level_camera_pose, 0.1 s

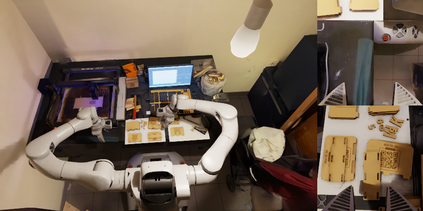R 32 1341 644, -27 96 -3, -9 1 100, 54. L -389 1289 529, 1 100 0, 7 0 -100, 76. Camera 1399, 0 86 52, 100 0 0
R508835411473596497491501600054 L403822382501600500507500400076

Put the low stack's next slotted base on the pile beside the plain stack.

R508836411473596497492501600049
